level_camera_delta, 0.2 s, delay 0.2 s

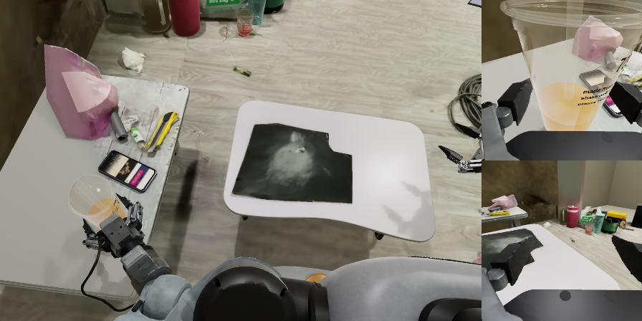R 581 745 483, -74 6 68, 68 0 74, 92. L -285 774 281, -64 27 72, 75 -1 67, 83. Camera 923, 5 88 47, 100 -5 0

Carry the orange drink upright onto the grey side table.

R500500500500500500500 L492515498501499500497
